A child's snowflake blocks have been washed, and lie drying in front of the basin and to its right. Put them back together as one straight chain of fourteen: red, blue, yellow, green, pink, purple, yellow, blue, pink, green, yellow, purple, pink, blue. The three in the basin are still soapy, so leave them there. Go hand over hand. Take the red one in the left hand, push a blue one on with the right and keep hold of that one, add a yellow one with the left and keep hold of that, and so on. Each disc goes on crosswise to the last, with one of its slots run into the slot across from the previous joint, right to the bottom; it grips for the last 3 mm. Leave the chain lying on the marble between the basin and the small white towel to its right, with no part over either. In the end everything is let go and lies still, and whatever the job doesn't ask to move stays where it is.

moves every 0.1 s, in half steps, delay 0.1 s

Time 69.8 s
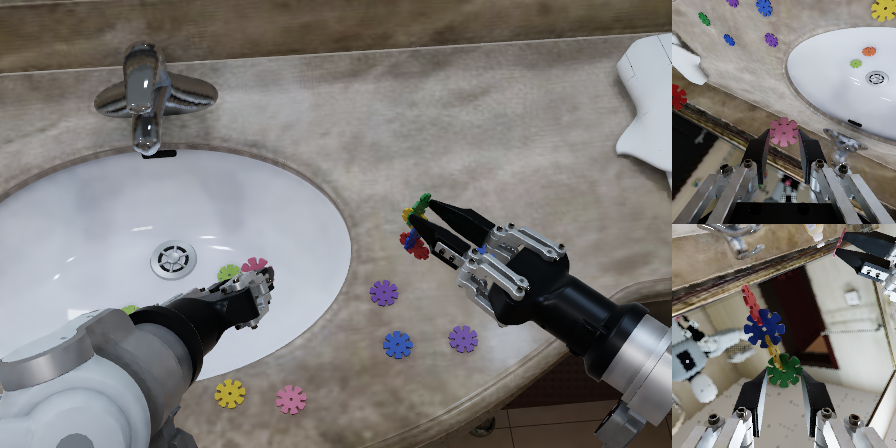C559 R517668352423501564441462429031e630628247 L481687349531562572589455500031e372620270

R468500496e495524505 L486432482533518492490
R462500495e493528507 L484436484531518492490
R457502492 L484434486531516492490
R453504492 L483432488533514494490
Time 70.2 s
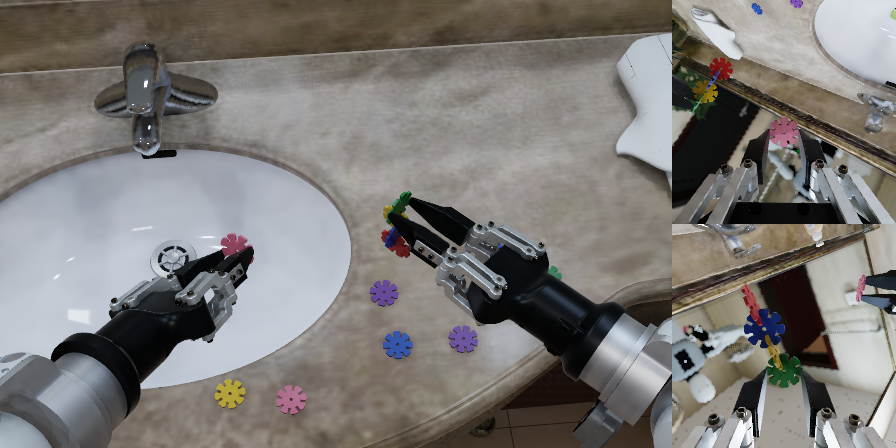C559 R511667352423501564440462429031e629632249 L478672347544540580585452477031e362621255

R449500491 L493432491533516492490
R449500491 L501432496533516492490
R449500491 L519446510533514492490
R451502492 L538462519533514494490e511530526
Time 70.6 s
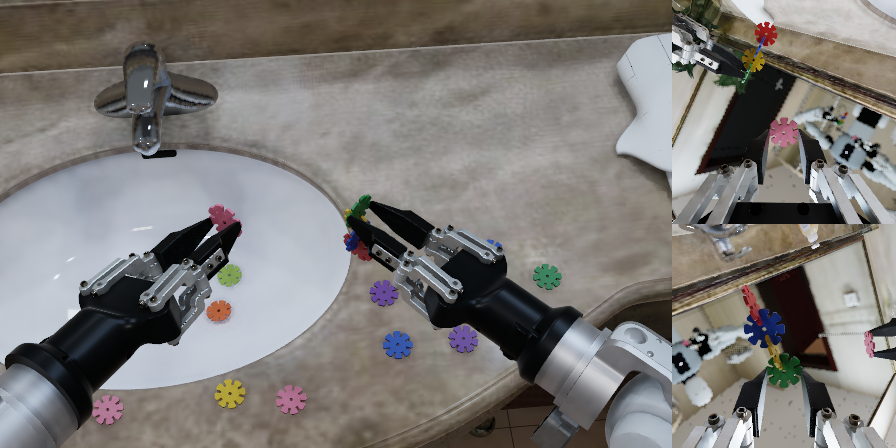C559 R502668351423501564440462429031e627636253 L480657346556516581578456455031e359621247

R467500492 L528486514519508496490e509528521
R475500493 L524498517511504495490
R478502495e491522505 L534498518514506498490
R476502495e491524505 L534502518512506498490
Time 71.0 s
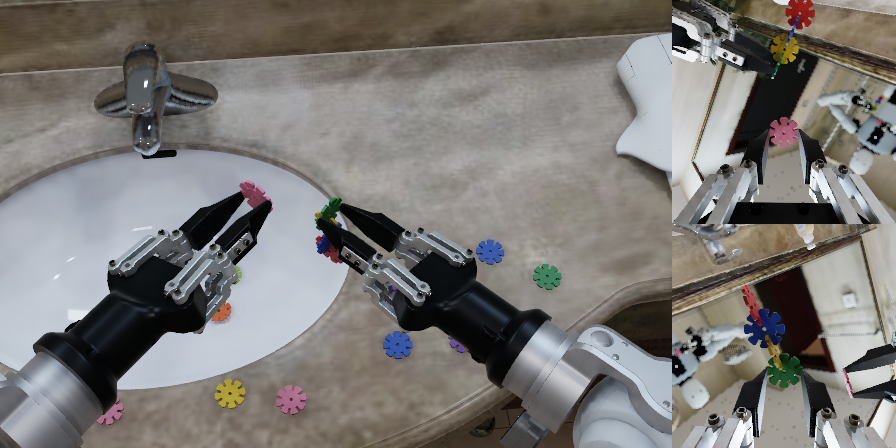C559 R497667351423501564441462429031e625639255 L487655349561504579574461445031e361626252

R482502496 L522504515508504497490
R486504496 L515510510e511532509
R488502496 L511514507e508534503
R488502496 L509514507
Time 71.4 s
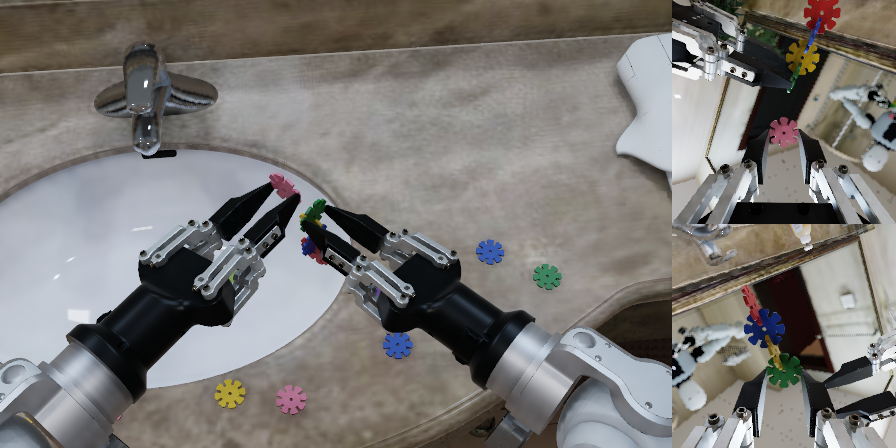C559 R494667350423501564441462429031e624642256 L491657351563500578572462442031e364630256

R490502497 L507510507
R490502497 L505508507
R490502497 L507510507
R490502497 L507510507e506528499
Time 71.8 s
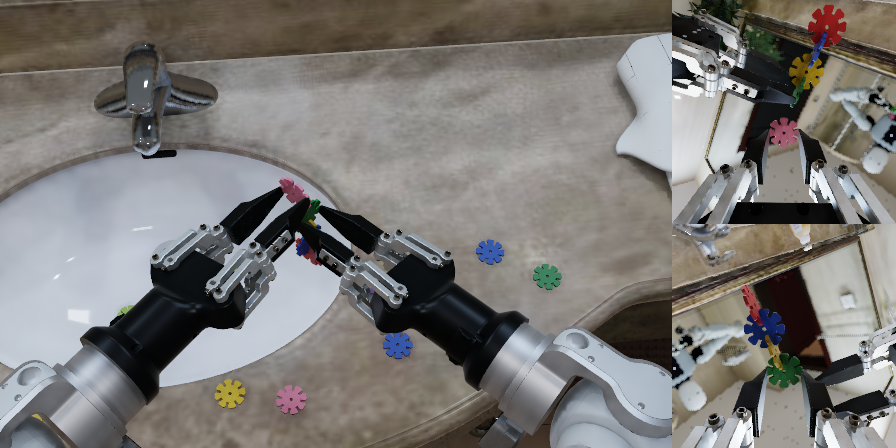C559 R493667350423501564441462429031e624643256 L493659351563500578572462442031e365633258

R492502497 L503506504e503524494
R496502498
R496502498 L498496504
R496502498 L498496504
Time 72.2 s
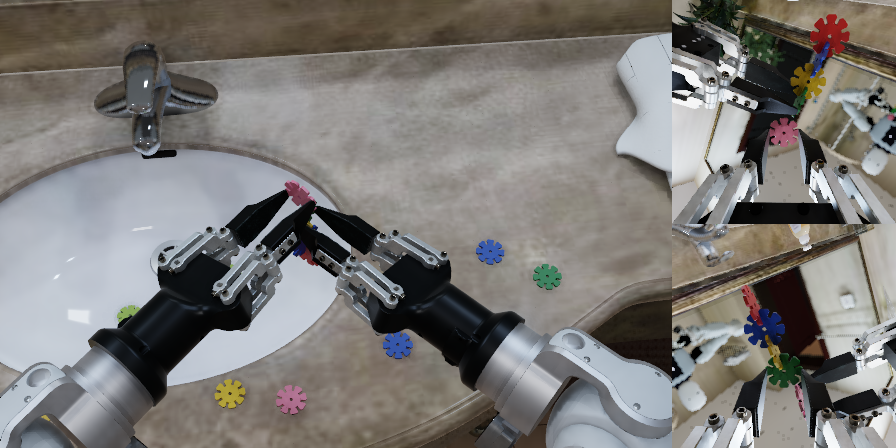C559 R493667350423501564441462429031e624643256 L493660352563500578572462442031e366636257

L500498502
hold
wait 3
L500504502
L500510502
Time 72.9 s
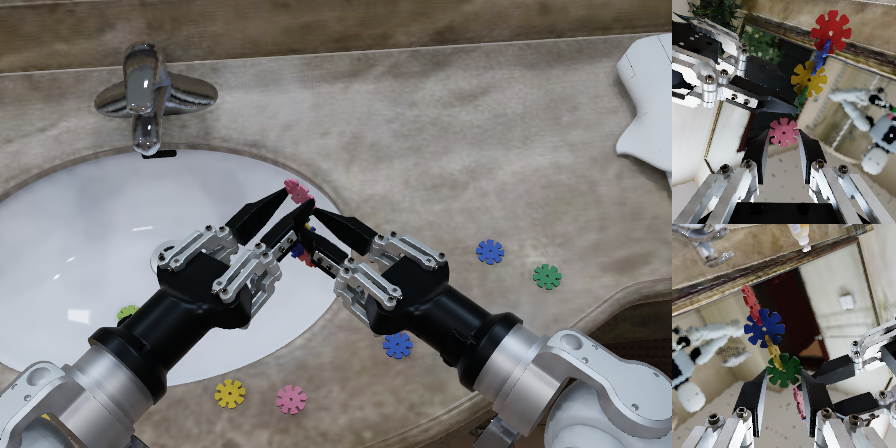C559 R492668350423501564441462429031e624643256 L493661352563500578572462442031e366636257

L500516502
L502518498e503524492
R500498500500502502490 L502520498e502526488
R500494500 L500520498
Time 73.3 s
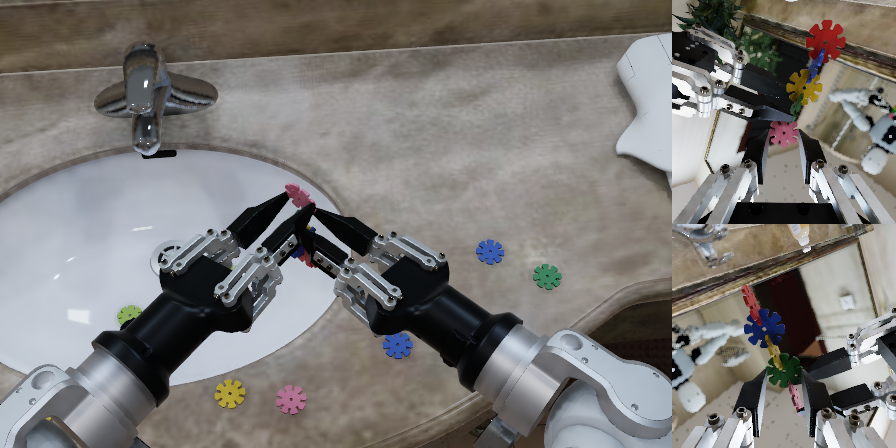C559 R492668350423501564441462429031e624643256 L493663352563500578572462442031e366638257

R500494498502500502490 L498514500
R500486498 L498516498498502502490
R500480500503500504490 L498522498496500503490
R498480500503500504490 L496522498495500505490e500514488
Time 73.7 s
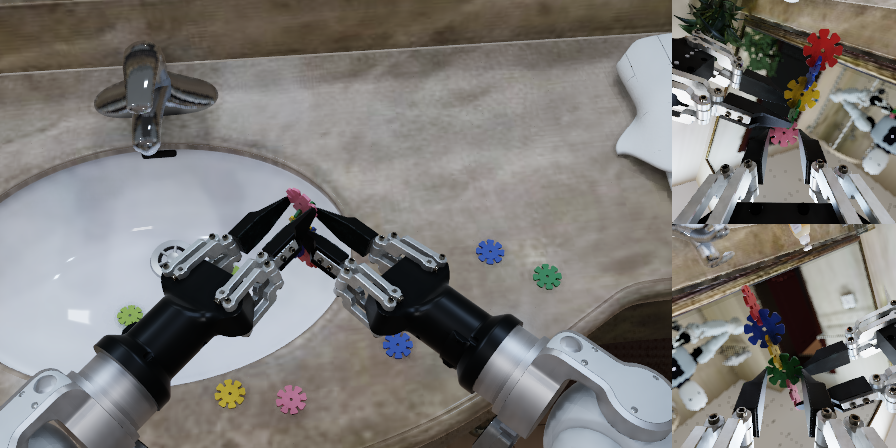C559 R492667350423501564441462429031e624643256 L494664352563499578572463441031e367640256

R498482500 L496520498e500514488
R498482500 L496520498
R498482500 L496520499
R498482500 L496520499
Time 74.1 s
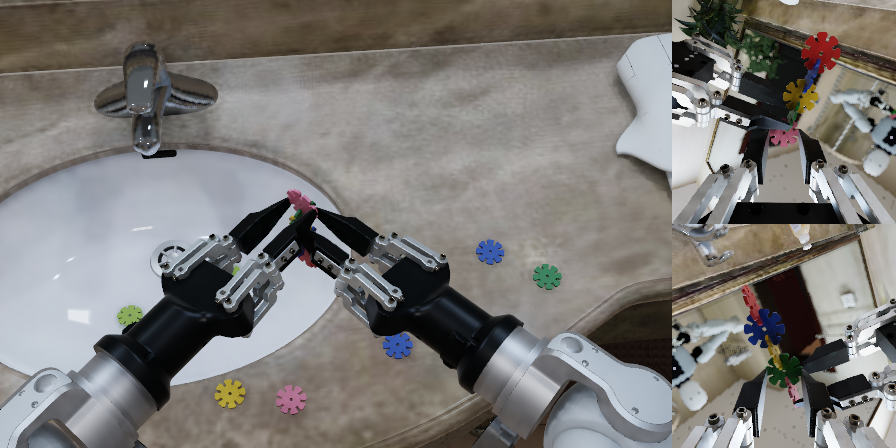C559 R492667350423500564441462429031e624643256 L494664352563500577572463441031e366642255

R498484500 L496520499
R498486500 L496522498
R498488500 L496522498
R498490500 L496524498
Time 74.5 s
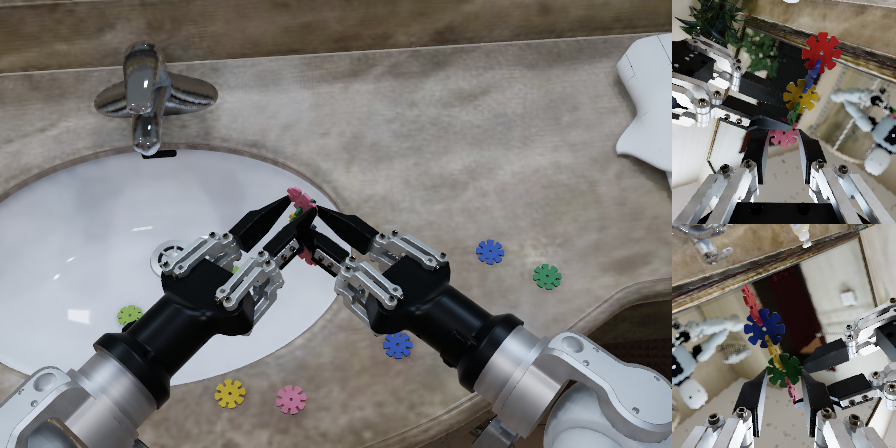C559 R493666350423499564441461429031e624643256 L494663352563499577572463441031e366642255

R498492500 L496526498494498501490
R498494500 L496526498494498503490
L496530498494500503490
L496530498494500503490
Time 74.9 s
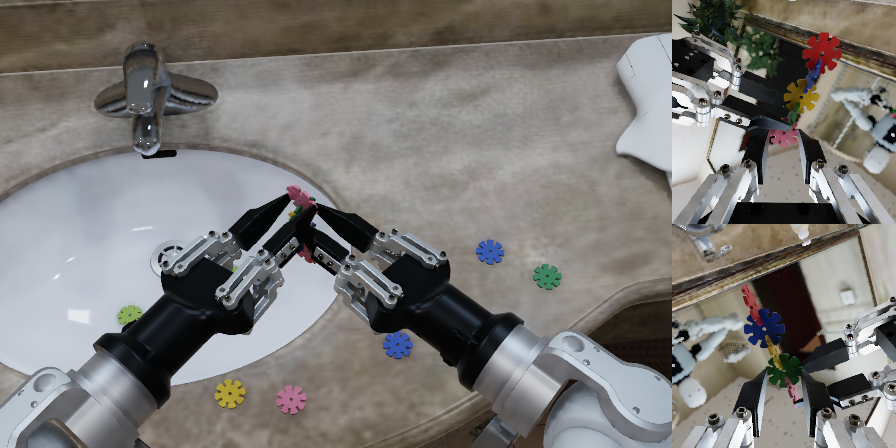C559 R492666350424499564441461429031e624643256 L494663352563499578572463441031e366642255

L496530498494500503490
L496530498494500503490
L496530498494500503490
R500510500498500498504 L498520500496498501490
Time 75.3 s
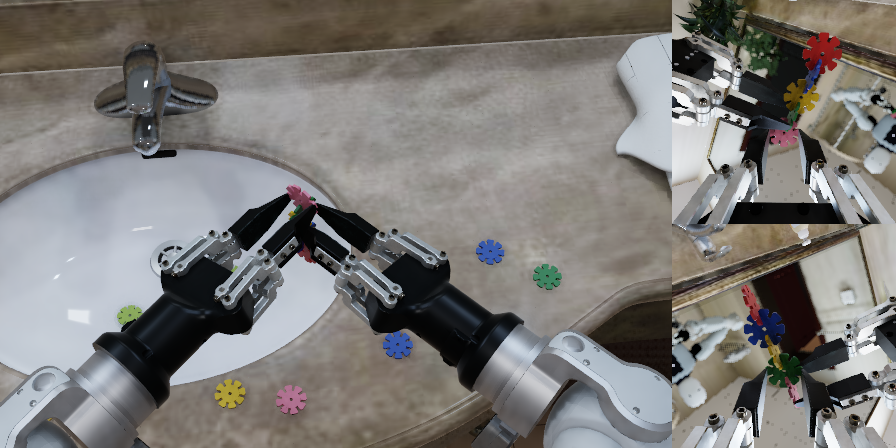C559 R492666350423499564441461429031e624643256 L494663352563499577572463441031e366642255

R500520500497500496500 L498508502498498500490
R500520500497500496514 L498510500
R500520498497500496513 L498514500
R509522491497500496510 L498514500
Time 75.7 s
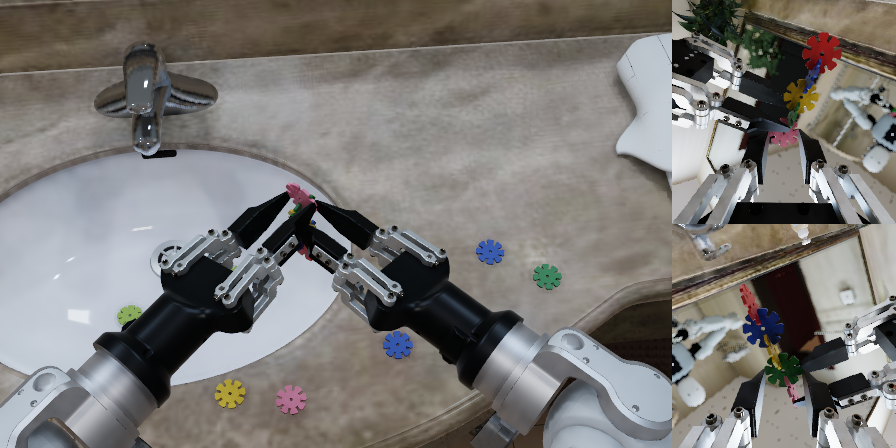C559 R492665350424499564441462429040e624643256 L493662353563498578572463441031e367642255

R518524484 L500512498e499514490
R536532474488506496500 L500514498e500516488
R548540468478512495500 L498516498
R548554474469518492500 L496510499
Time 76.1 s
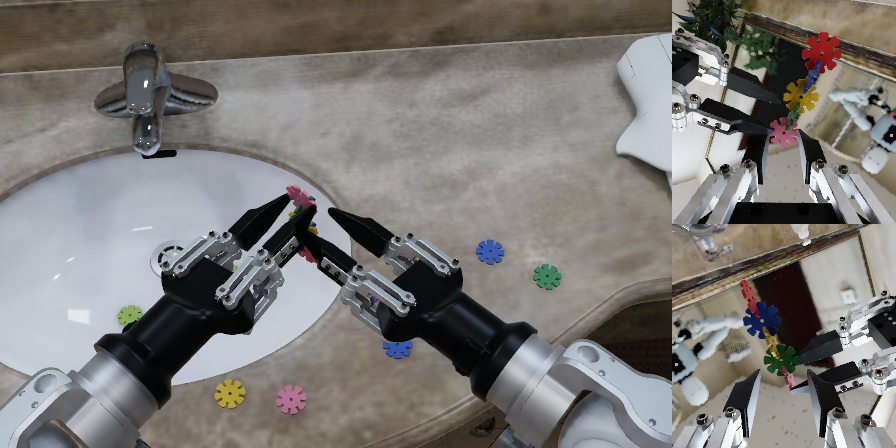C559 R497665346425501566439459432043e626639253 L494664352563500578572462442031e367644254

R544568484463522491500 L494504499
R539578491461522491500 L494496499
R537582497461522489500 L494498499
R532580504461524489500 L492498499
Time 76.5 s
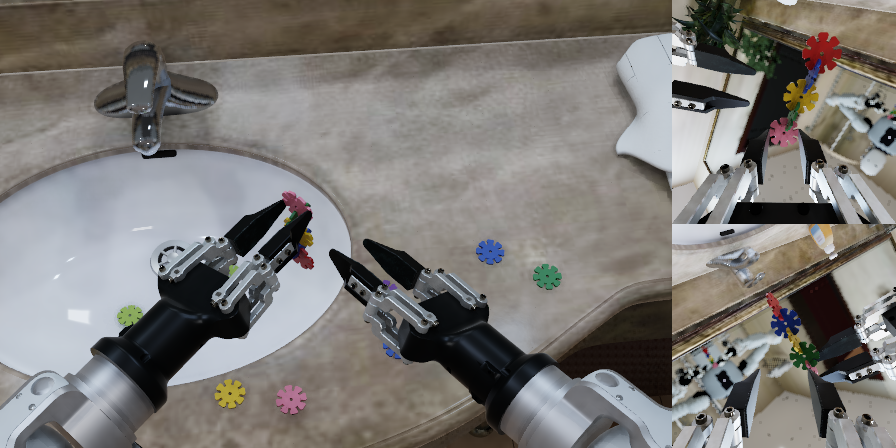C559 R503673346437520575429447454043e628636250 L492665352563500578572462442031e366644253

R527576510461524491500 L490498499e496512481
R521572513463522491500 L488498498e497512479
R520572517463520491500 L488498498
R518570518463520491500 L488498500
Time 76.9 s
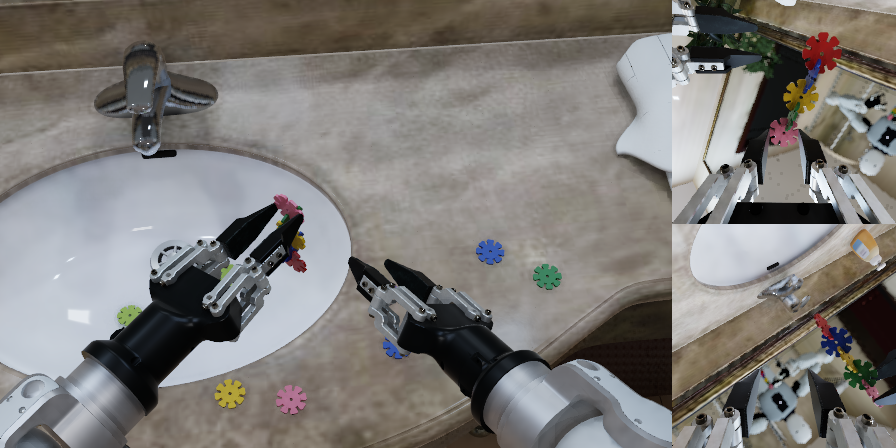C559 R506684349450541576422441480043e625640254 L490666352563501578572462442031e365644250

R521568525463522491500e471548535 L488498500
R519566527463522491500e465552540 L486498500
R517568526463522491500 L486498500
R515566526463522491500 L486500500
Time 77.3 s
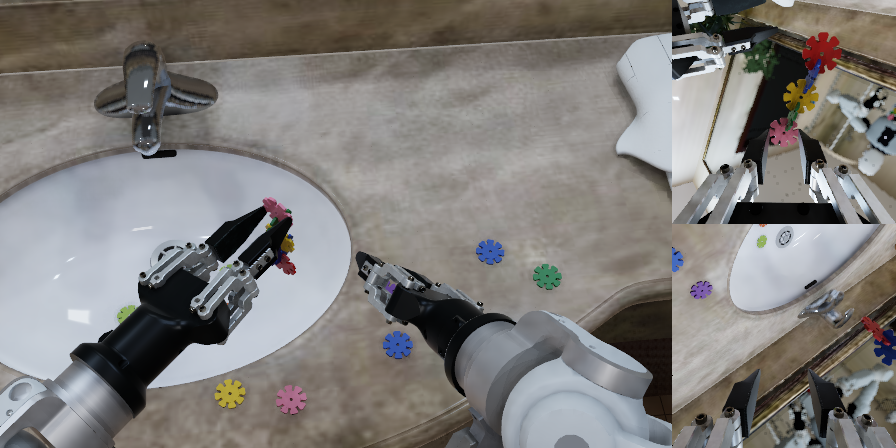C559 R509693356463560571419442507043e619648263 L488667352563501578572462442031e364644248

R514562530465522491500 L486500498
R514560530465522491500 L484500498e495508477
R515562528463522491500 L484500498e495510477
R515562528463522491500 L486500500
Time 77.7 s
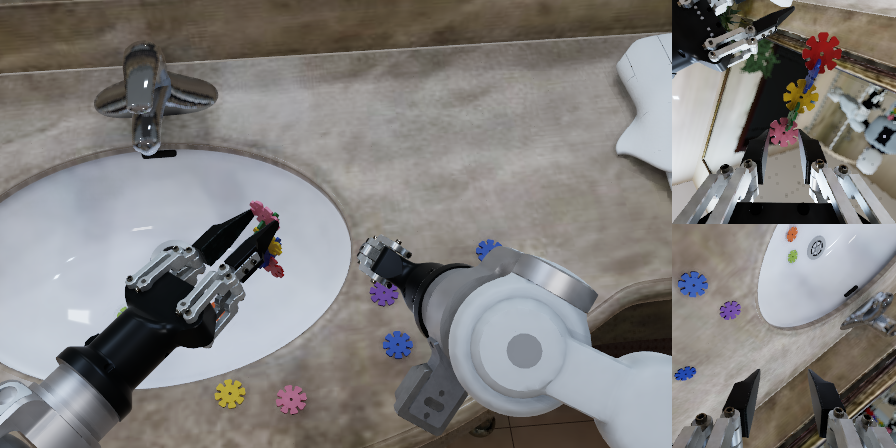C559 R510702363476577559421449534043e608654274 L485668351563500578572462442031e363644246

R515564526463522491500 L486500500
R515566522463520491500 L486498498
R516566520463520491500 L486498500
R516568514463522491500 L488498498
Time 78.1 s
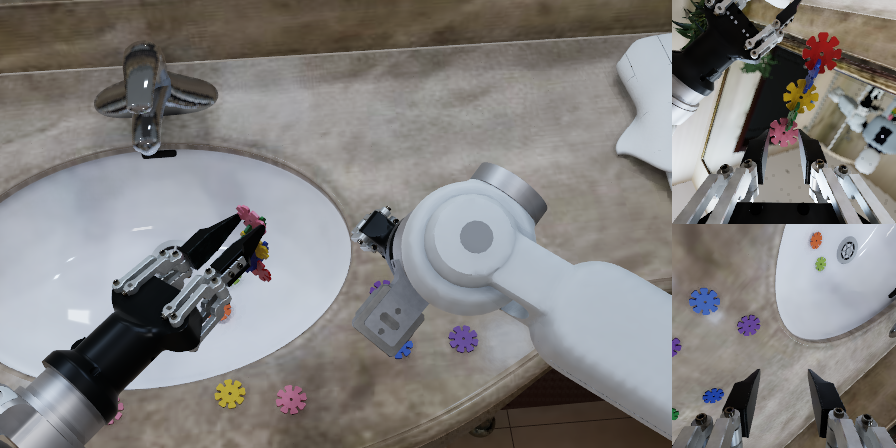C559 R511712369486589542427462556043e597656285 L482669351563501578572462442031e362643243

R517570510463522491500e447482554 L488498500
R517572506461522491500e449472554 L488498498
R525570507461522487500 L488498498
R520566503465520489500 L490498499e498508484
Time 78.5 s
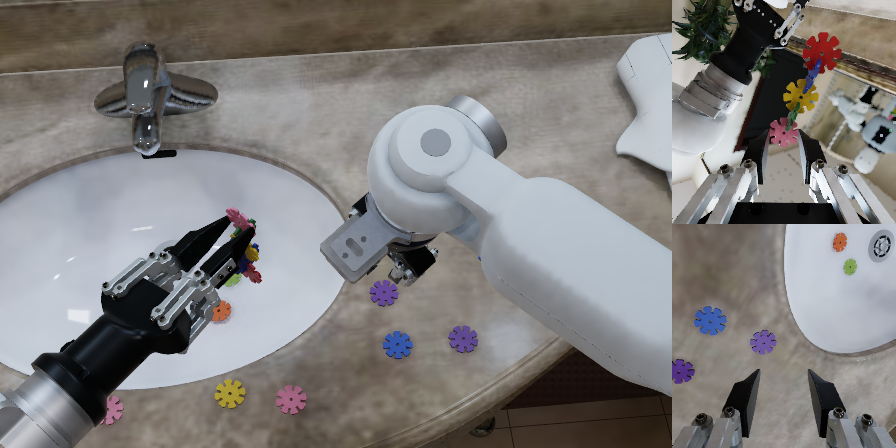C559 R511721372492597524436477573043e587654294 L480670351563500578572462442031e362643242

R517562494469516492500 L494498499e500510484
R519556490473512492500e466472532 L496496499
R520548488481508493500e483466526 L496496499
R529536496489504491500 L496494501
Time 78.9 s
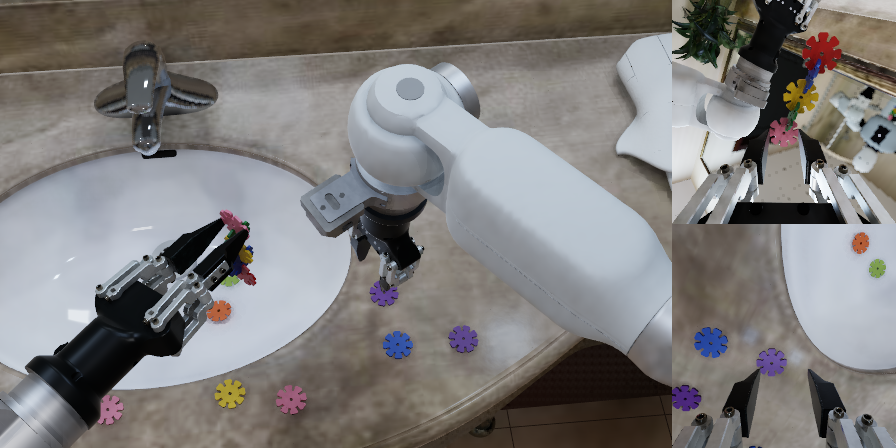C559 R511729372495600507444492582043e577652300 L479670351563500578572462442031e362644240

R524536489491502493500 L498496502
R518536486491500495500 L498494500
R518536484489500494500e494478513 L498494500
R518538484489502494500e494472515 L498494500
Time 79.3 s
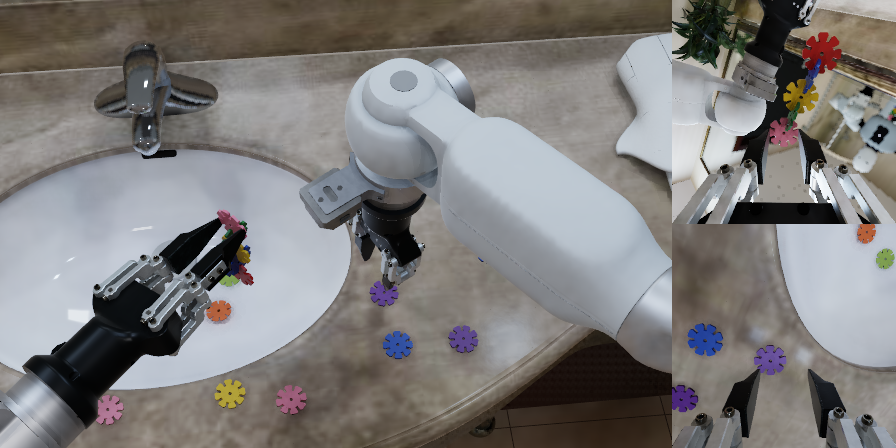C559 R511733373496600504446495584043e575650302 L479670351563500578572462442031e362643240

R529530494493502491500 L500494500
R524524489495500493500
R520522486495498495500 Le501508492
R520520486495498495500 Le501508492
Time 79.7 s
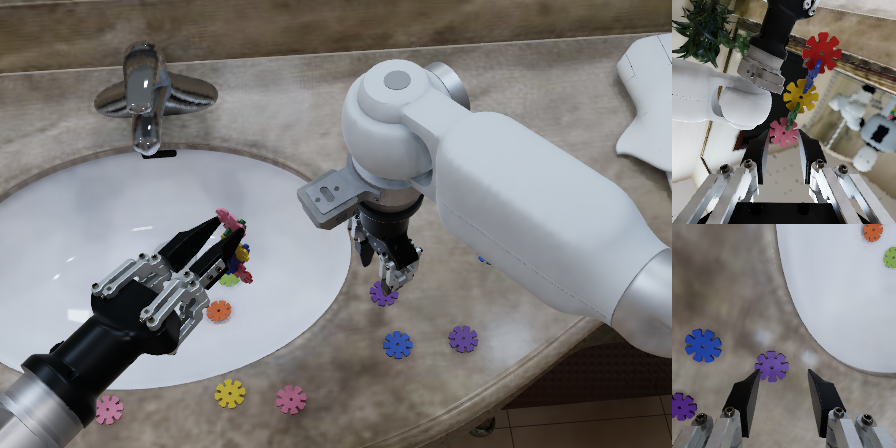C559 R512735373498600502447497585043e574646304 L478670351563500578572462442031e362644240

R520520486495498495500
R520518484495498495500
R520518486495500495500
R516514488
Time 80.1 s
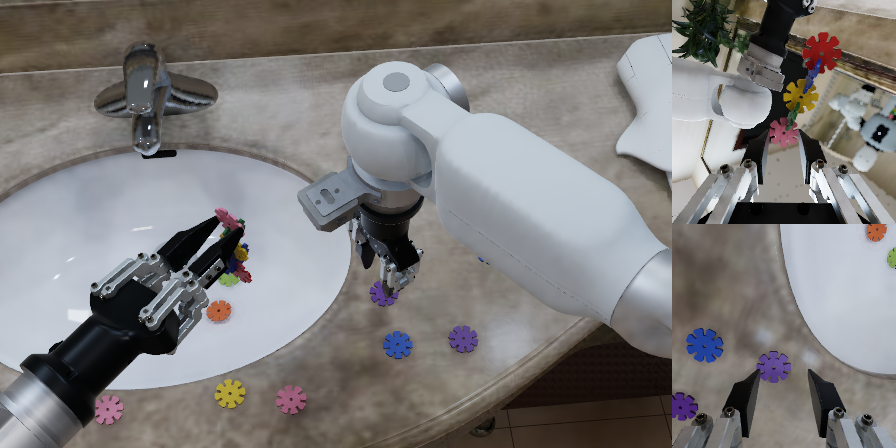C559 R513736373499600501447498585043e574647304 L478670351563500578572462442031e362644239

R509510491
R505506495
R502504498
R502502498
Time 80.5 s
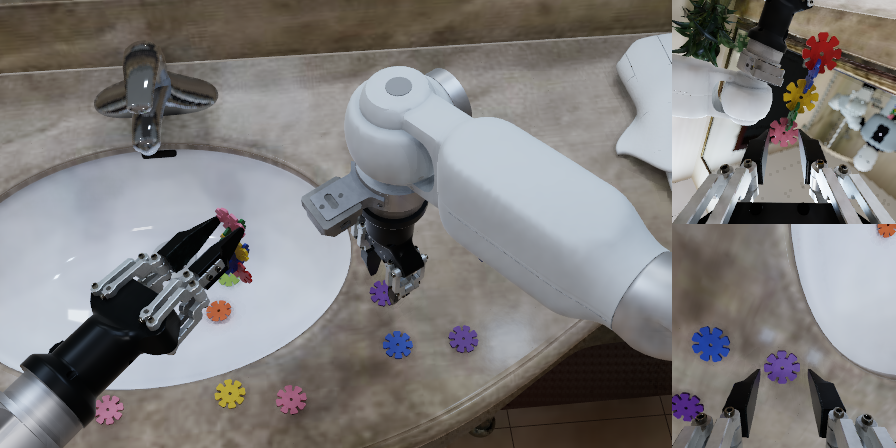C559 R514737372500600500447500585043e574647304 L478670351563500578572462442031e362644239

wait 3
R500506500
R500510500
R500510500
R498508502e499480508
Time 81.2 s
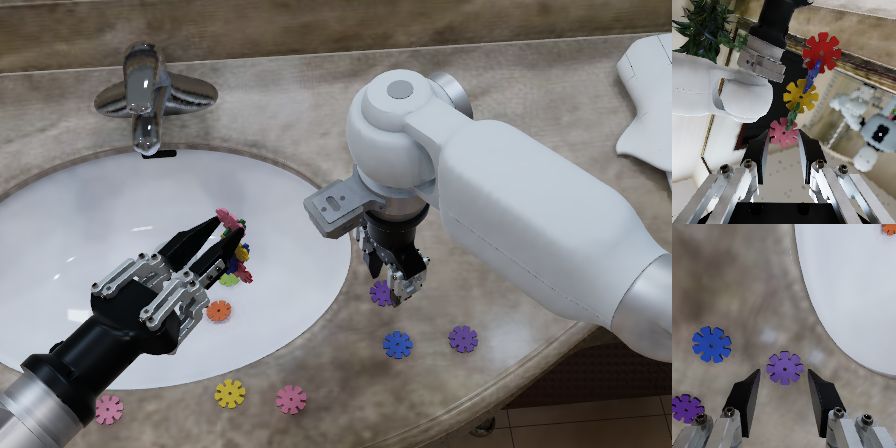C559 R514738371500600500447500585043e574647304 L478670351563500578572462442031e362645239

R498504502500498500496e499478510
R503502504
R504502502
R501502504
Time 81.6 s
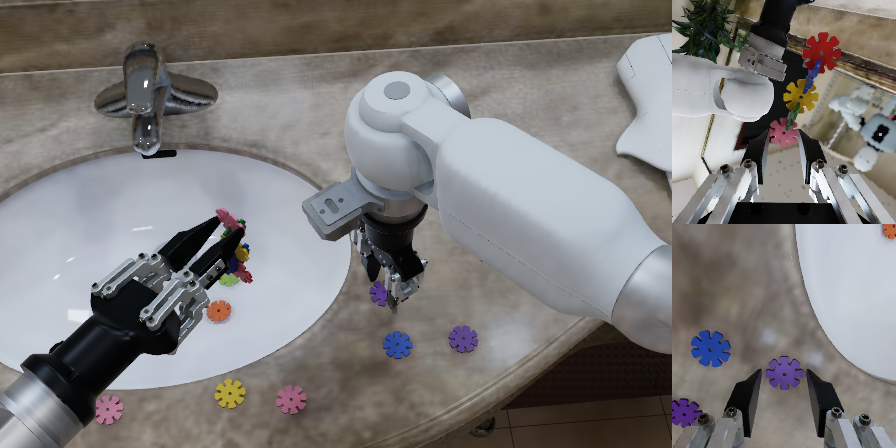C559 R514739371500600499447501585041e574645305 L478670351563500578572462442031e362645239

R502502502
R502502502
R502502502500500500476
R502502502500500500476
R501502504502500500484
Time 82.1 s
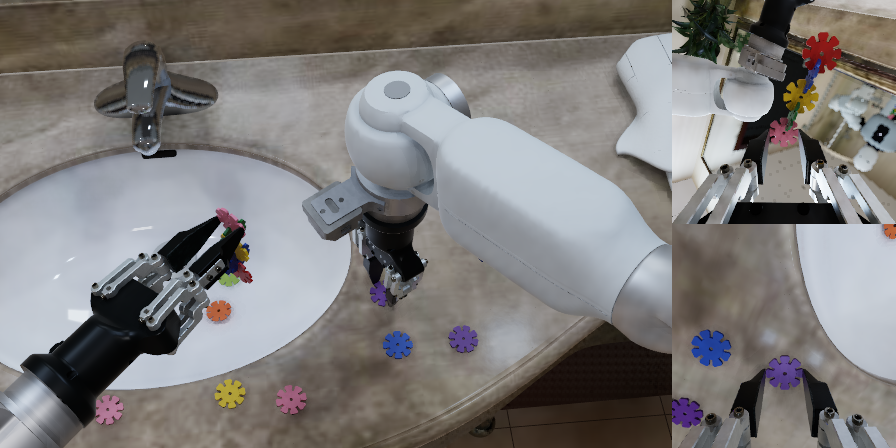C559 R514739371500600499447501585033e574645305 L478670351563500578572462442031e362645239

R501502504502500500487
R502502502502500500487
R502502500500500500487
hold
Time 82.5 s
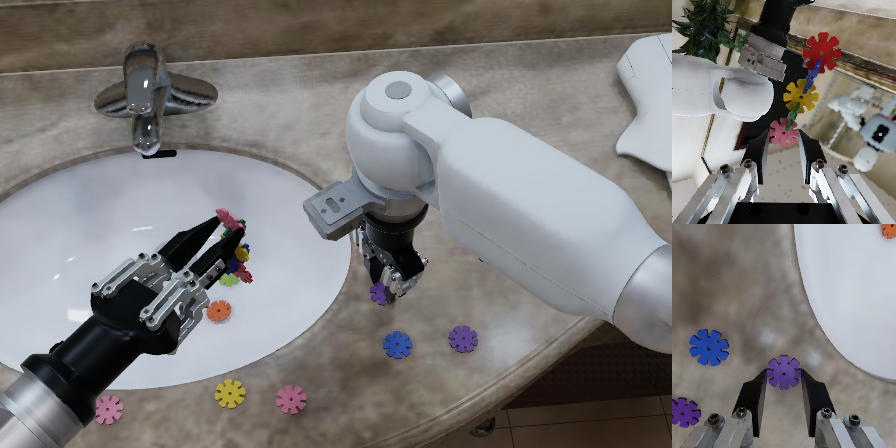C559 R514739372499600500446500584031e575644305 L478670351563500578572462442031e362645239

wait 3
R502486500506498501490
R502470500510494501490
R500450500522486503490
R498434504532480504490e569456483
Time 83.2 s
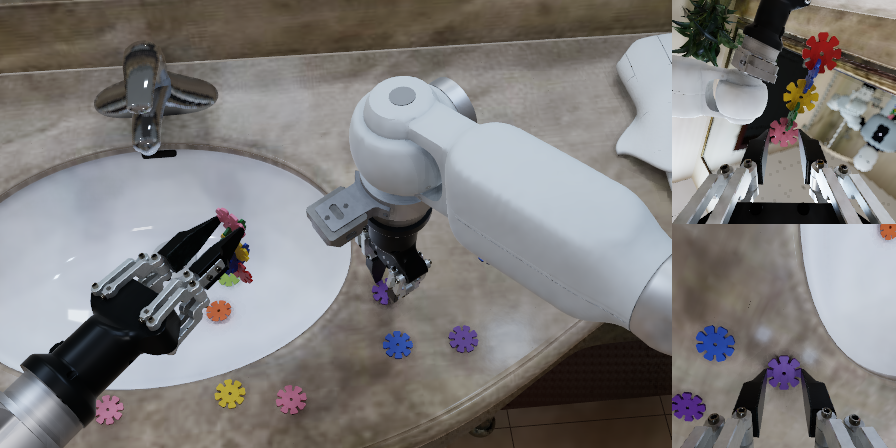C559 R514736371499600505444495583031e579643303 L478670351563500578572462442031e362645239

R497428494532476504490e575452477
R501426492532476502490
R499428490534476504490
R498430486533476506490
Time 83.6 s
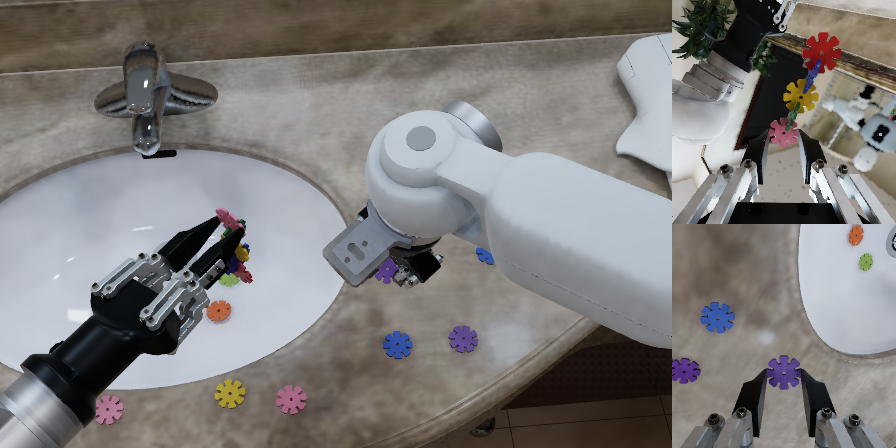C559 R513720371493595530431473567031e594636297 L478670351563500578572462442031e362645239

R500432484532476504490
R500432484532476504490
R498432482534478504490
R501432478534478504490
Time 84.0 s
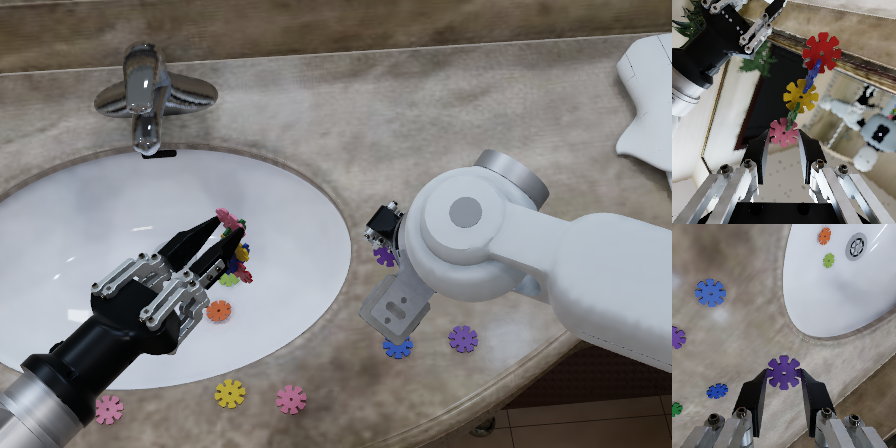C559 R513707368483585550422457546031e606631289 L478670351563500578572462442031e362645239

R499434476531476506490 Le501508492
R501434478532476504490 Le501510492
R503436478532478504490
R501438476532478504490e547494435
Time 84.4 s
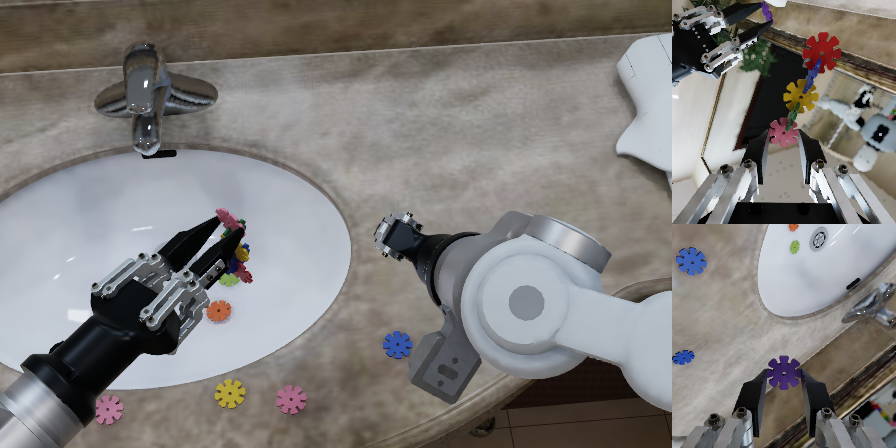C559 R512692364471570565418446521031e617628277 L478670351563500578572462442031e362646238

R503440476530478504490e543494431
R501438476529478506490
R505436478532480504490
R505438478532480504490
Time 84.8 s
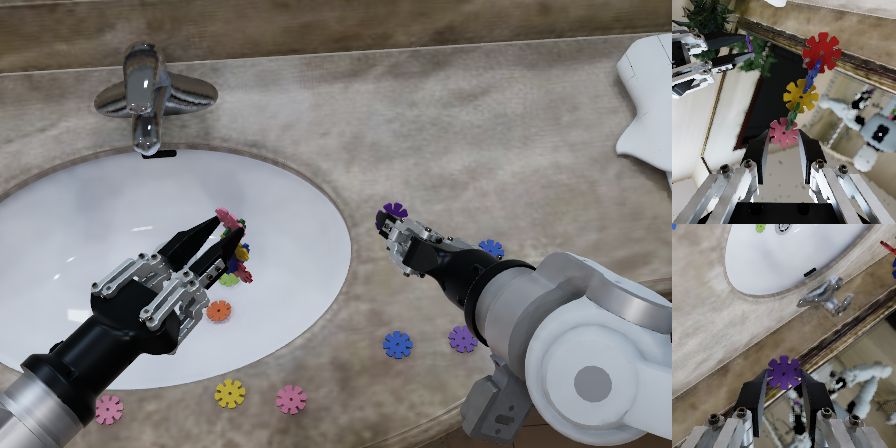C559 R512681360459554573419442497031e624626266 L478670351563500578572462442031e362646238

R503442476530478504490
R505442478530478504490
R501442480532480504490 L508500499
R498444482532480504490 L516500500
